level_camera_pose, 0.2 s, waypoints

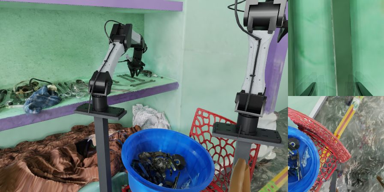R 482 47 877, 15 89 43, 93 2 -36, 98. L -62 314 1373, -15 93 35, 82 -8 57, 33. Camera 343, 0 32 95, 100 0 0
R620512469515589543593502464098 L485578593485593535582492557033

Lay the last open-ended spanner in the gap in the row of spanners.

L488568591498593537592487536034
